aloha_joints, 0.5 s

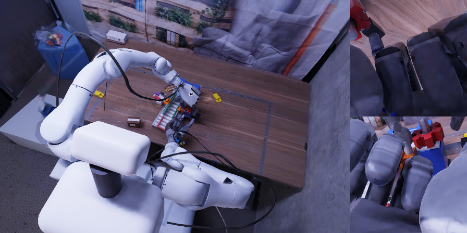R joints -32 -50 -77 -139 -153 58 49, 461 -79 127, 94 -27 22, -35 -80 49, 64, tips -59 -126 242, -54 -204 242, -19 -136 143, 4 -133 146, 21 -137 140. L joints -54 -2 155 -62 24 -29 50, 521 -73 131, 36 -5 -93, -2 -100 5, 53, tips -87 134 218, -86 199 218, -35 142 113, -14 142 110, 7 145 107. Camera -170 -242 1221, 48 18 -86, 34 -94 0
[-0.943, -0.028, 2.702, -1.087, 0.423, -0.514, 0.867, 0.57, -0.087, 0.134, 0.218, -0.086, 0.199, 0.218, -0.035, 0.142, 0.113, -0.014, 0.142, 0.110, 0.007, 0.145, 0.107, -0.559, -0.867, -1.338, -2.418, -2.676, 1.019, 0.860, 0.68, -0.059, -0.126, 0.242, -0.054, -0.204, 0.242, -0.019, -0.136, 0.143, 0.004, -0.133, 0.146, 0.021, -0.137, 0.140]

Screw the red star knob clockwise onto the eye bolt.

[-0.990, 0.050, 2.641, -1.225, 0.458, -0.484, 0.793, 0.60, -0.087, 0.135, 0.218, -0.086, 0.198, 0.218, -0.035, 0.142, 0.114, -0.014, 0.142, 0.110, 0.007, 0.145, 0.107, -0.559, -0.867, -1.338, -2.418, -2.676, 1.019, 0.860, 0.70, -0.059, -0.127, 0.242, -0.054, -0.203, 0.242, -0.019, -0.135, 0.144, 0.004, -0.133, 0.146, 0.021, -0.137, 0.140]
